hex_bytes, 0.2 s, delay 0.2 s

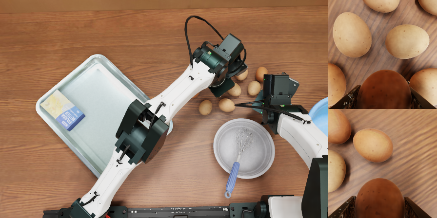R 335 840 318, 31 83 46, 85 -2 -53, 40. L 171 833 378, 28 94 17, 56 -2 -83, 44. Camera 898, -1 94 34, 100 1 0

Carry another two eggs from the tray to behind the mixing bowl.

7C67F98478008008009D37D17FF85E7FC7EB7FB925
